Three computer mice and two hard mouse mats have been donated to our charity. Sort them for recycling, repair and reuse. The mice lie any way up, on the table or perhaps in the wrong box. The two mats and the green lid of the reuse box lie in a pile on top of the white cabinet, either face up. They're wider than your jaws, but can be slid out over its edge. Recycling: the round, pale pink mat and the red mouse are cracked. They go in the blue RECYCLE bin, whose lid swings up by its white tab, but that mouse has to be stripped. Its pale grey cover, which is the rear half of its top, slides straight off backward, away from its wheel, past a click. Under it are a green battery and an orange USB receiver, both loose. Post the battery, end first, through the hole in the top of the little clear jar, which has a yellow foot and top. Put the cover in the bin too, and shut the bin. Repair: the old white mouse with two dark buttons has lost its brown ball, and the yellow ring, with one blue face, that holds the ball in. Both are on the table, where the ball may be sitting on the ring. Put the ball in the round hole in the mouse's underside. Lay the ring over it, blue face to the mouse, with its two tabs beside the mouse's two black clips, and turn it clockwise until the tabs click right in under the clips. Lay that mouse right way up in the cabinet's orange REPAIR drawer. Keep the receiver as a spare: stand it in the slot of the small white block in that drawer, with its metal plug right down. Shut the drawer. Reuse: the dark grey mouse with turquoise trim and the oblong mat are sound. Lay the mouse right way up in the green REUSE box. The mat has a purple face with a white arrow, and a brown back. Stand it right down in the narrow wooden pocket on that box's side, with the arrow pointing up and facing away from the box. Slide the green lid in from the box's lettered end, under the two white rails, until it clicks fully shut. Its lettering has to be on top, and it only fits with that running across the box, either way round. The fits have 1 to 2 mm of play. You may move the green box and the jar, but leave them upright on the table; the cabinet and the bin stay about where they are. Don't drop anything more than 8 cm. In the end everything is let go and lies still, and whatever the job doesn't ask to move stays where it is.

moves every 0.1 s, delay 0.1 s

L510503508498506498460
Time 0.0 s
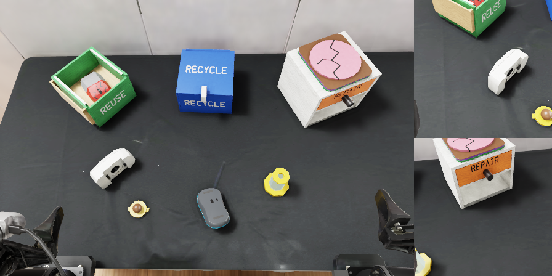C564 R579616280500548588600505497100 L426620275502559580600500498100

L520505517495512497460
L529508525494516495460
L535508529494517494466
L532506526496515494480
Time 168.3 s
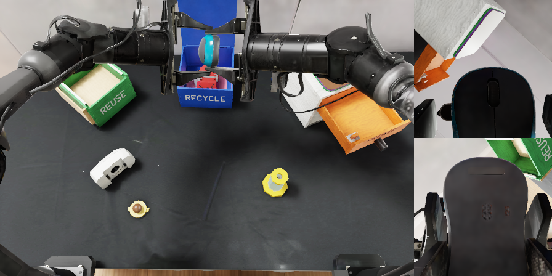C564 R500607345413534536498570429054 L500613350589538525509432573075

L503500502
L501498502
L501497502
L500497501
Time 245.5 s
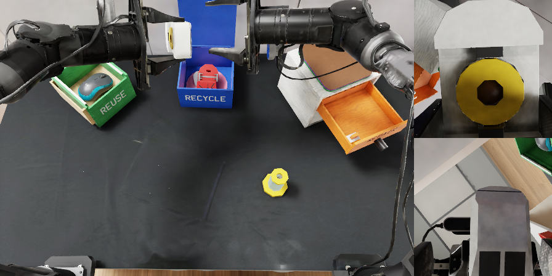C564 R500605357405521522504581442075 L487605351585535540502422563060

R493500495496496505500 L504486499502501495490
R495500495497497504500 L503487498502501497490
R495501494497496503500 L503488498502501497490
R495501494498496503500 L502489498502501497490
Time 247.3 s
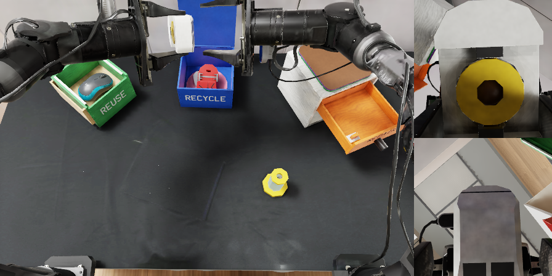C564 R497605356403517517503579439075 L488602351587530539499421562060

R483504507
R487503508501503500500
R490502508501503500500
R493501507501503500500
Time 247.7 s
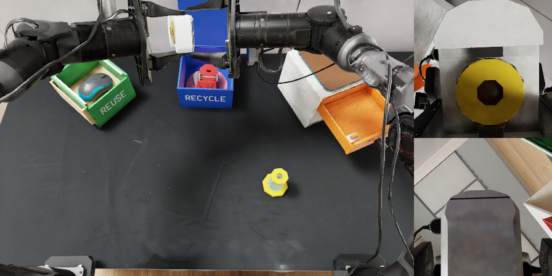C564 R491607356403517517503578438075 L488602351587530539499421562060

R494501507
R494501507
R493501507
R492501507
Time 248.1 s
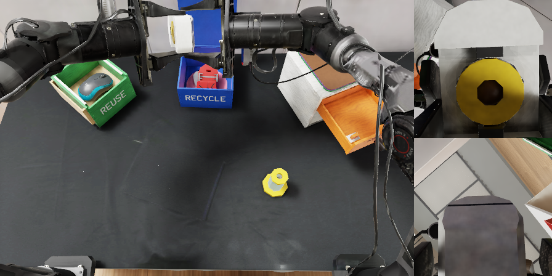C564 R489607357403517517503579438075 L488602351587530539499421562060

R495500506
R498500505
R500500505
R501500505
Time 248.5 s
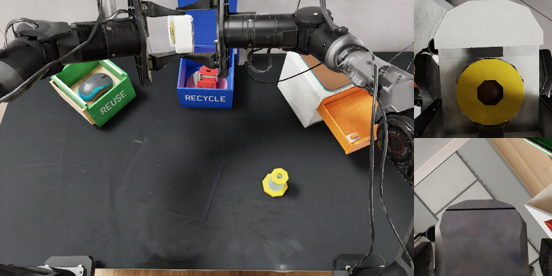C564 R487608357403517517503579439075 L488602351587530539499421562060

R501500505
R501500505
R501500504
R500499502
hold
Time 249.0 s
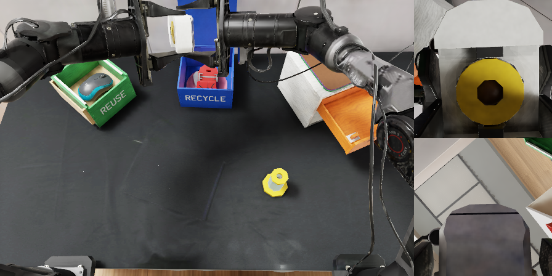C564 R487608358403517519502579439075 L488602351587530539499421562060

hold
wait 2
R500500500499500500492
R500500500500500500492
R500500500500500500485
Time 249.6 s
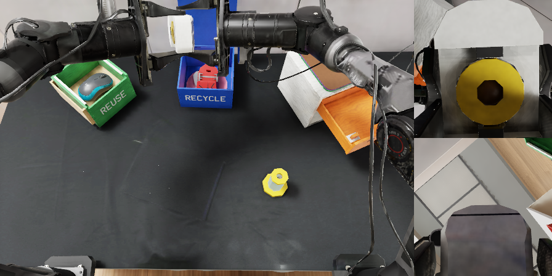C564 R487608358403517519502579439070 L488602351587530539499421562060

R500500500500500500485
R500500500500500500485
R500500500500500500485
R500500500500500500492
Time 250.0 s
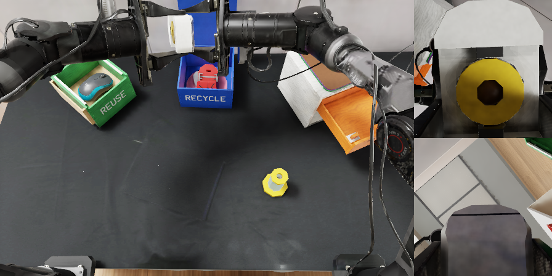C564 R487608358403517519502579439060 L488602351587530539499421562060

R500500500500500500492
R500500500500500500492
hold
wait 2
L500500500500500500520
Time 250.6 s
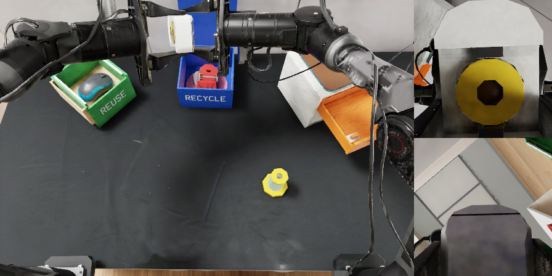C564 R487608358403517519502579439060 L488602351587530539499421562060

L500500500500500500520
L500500500500500500512
L500503500
R500498499 L500504500
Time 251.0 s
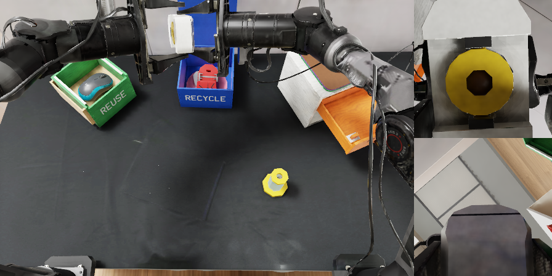C564 R487608359403517519502579438060 L488600351587529540498421561078

R500498499 L499504500
R500498499 L499504500
L500504500
L490500495
L479497490
L471494485
L468491483
R509501498505499496490 L479495487
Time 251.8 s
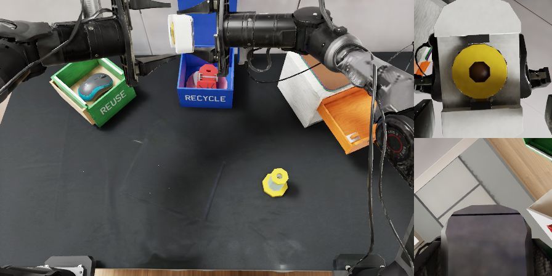C564 R487608359403517519502579438060 L481598348587528540498421561078

R519503497510499492490 L490499492
R529505496515498487490 L498502496
R536506496518497485490 L500503497
R539507495518497483490 L501502497
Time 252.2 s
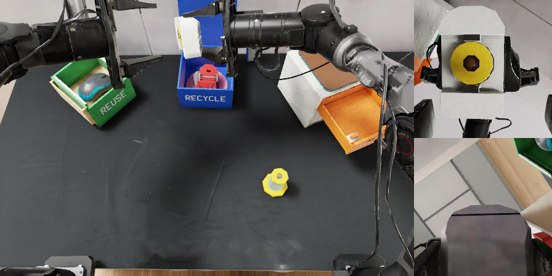C564 R492609358405524520510584447060 L477597346587528540498420561078

R540508493518496483490 L500502498
R540509493518496482490
R540510493518496482490
R541510493517496482490
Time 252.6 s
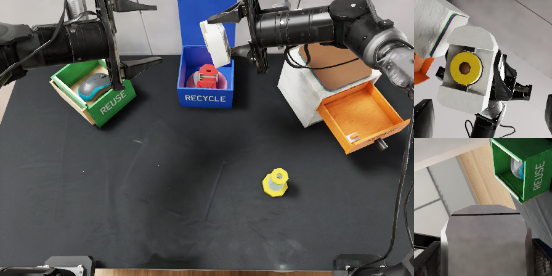C564 R505610357410536523528590466060 L477597346587529540498421561078

R542510493517496481490
R543511493516496481490
R544511493516496480490
R544511493515495480490
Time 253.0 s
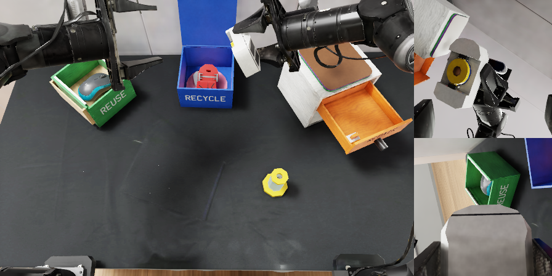C564 R518612355417549527546587484060 L477597346587529540498421561078

R545512492515495480490
R546512492514495479490
R547512492514495479490
R532509495509497485490
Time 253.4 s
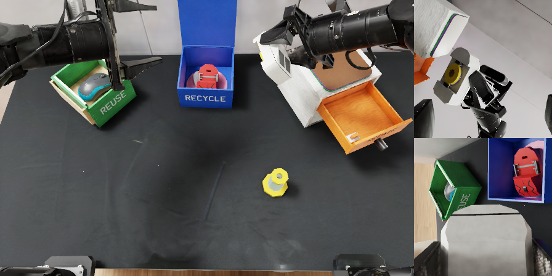C564 R532615353428561532565576502060 L477597346587529540498421561078

R533509495509497485490
R537511494509497484490
R530509495507497487490
R534510495507497485490
